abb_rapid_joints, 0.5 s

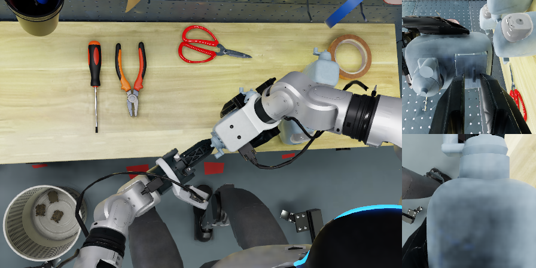R joints -98 -35 99 5 34 17 51, 231 7 152, -21 27 -94, 81 59 -1, 60. L joints -3 37 -21 5 84 -33 35, 206 47 142, 58 -81 -4, -2 3 -100, 14. Camera 148 202 876, 10 -18 -98, 0 -98 18
T_ROB_R: MoveAbsJ [-97.6,-34.9,99.1,5.1,34.2,17.4,50.5], vmax, fine, tool0;
T_ROB_R: g_MoveTo 59.9;
T_ROB_L: MoveAbsJ [-2.5,36.6,-20.9,5.2,83.8,-33.0,35.1], vmax, fine, tool0;
T_ROB_L: g_MoveTo 14.2;

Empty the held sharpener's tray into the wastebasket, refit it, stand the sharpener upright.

T_ROB_R: MoveAbsJ [-97.6,-34.9,99.1,5.1,34.2,17.5,50.5], vmax, fine, tool0;
T_ROB_R: g_MoveTo 19.5;
T_ROB_L: MoveAbsJ [-2.8,36.3,-21.1,5.2,83.7,-33.0,34.5], vmax, fine, tool0;
T_ROB_L: g_MoveTo 12.7;
